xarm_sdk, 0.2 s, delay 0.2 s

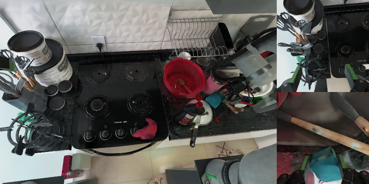R 416 -608 15, -5 34 -94, -99 -15 0, 64. L 352 333 469, 49 0 -87, -3 -100 -1, 91. Camera 75 -15 790, 47 -9 -88, -10 -99 5
right.set_servo_cartesian([416.3, -607.7, 14.7, 180.0, 20.0, -81.6])
right.set_gripper_position(596)
left.set_servo_cartesian([351.6, 332.6, 468.6, -179.0, -29.1, -2.3])
left.set_gripper_position(850)

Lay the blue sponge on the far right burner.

right.set_servo_cartesian([414.3, -607.5, 15.7, 180.0, 20.0, -81.6])
right.set_gripper_position(222)
